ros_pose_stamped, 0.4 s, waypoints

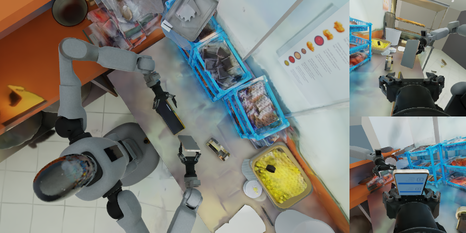R 420 -176 240, 51 82 -25, 77 -57 -28, 88. L 427 26 254, -9 -93 -36, -97 0 24, 101. Camera 386 -86 1460, 4 7 -100, 83 -56 0
right_pose: {position: {x: 0.4198, y: -0.1755, z: 0.2398}, orientation: {x: -0.741, y: -0.279, z: -0.485, w: 0.372}}
right_gripper: {position: 0.0877}
left_pose: {position: {x: 0.4271, y: 0.0263, z: 0.2539}, orientation: {x: 0.630, y: -0.534, z: 0.319, w: 0.465}}
left_gripper: {position: 0.1014}

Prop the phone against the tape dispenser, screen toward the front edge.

right_pose: {position: {x: 0.4437, y: -0.2539, z: 0.1866}, orientation: {x: -0.855, y: -0.186, z: -0.442, w: 0.197}}
right_gripper: {position: 0.0702}
left_pose: {position: {x: 0.4294, y: 0.0559, z: 0.2590}, orientation: {x: 0.695, y: -0.540, z: 0.306, w: 0.363}}
left_gripper: {position: 0.1016}
